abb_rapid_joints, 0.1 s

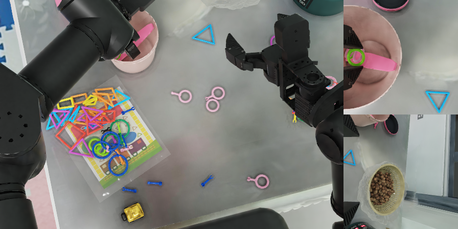R joints 2 -13 -9 -146 -33 83 -11, 483 -230 226, 80 13 -58, 15 -99 -1, 108. L joints -86 6 -104 -53 61 61 -23, 568 38 75, 16 -5 -99, -88 -46 -12, 32. Camera 154 27 1110, 20 -5 -98, -25 -97 0
T_ROB_R: MoveAbsJ [2.4,-12.7,-9.2,-145.8,-32.9,82.8,-11.3], vmax, fine, tool0;
T_ROB_R: g_MoveTo 107.8;
T_ROB_L: MoveAbsJ [-85.5,6.5,-104.3,-53.4,60.8,61.3,-23.1], vmax, fine, tool0;
T_ROB_L: g_MoveTo 31.6;

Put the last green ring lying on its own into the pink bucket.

T_ROB_L: MoveAbsJ [-85.1,6.3,-104.3,-52.7,60.4,60.5,-23.7], vmax, fine, tool0;
T_ROB_L: g_MoveTo 42.5;
